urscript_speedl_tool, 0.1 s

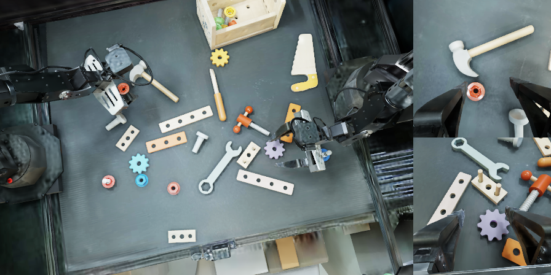R 170 816 122, -78 59 -20, -20 6 98, 58. L -221 803 296, 42 86 30, 56 3 -83, 59. Camera 862, -1 98 19, 100 1 0

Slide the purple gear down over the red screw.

speedl(in_tool([-0.030, 0.005, 0.008, 0.01, -0.03, 0.02]), a=5) # right
rq_move(0) # right
speedl(in_tool([0.000, 0.000, 0.000, 0.00, 0.00, 0.00]), a=5) # left
rq_move(0) # left
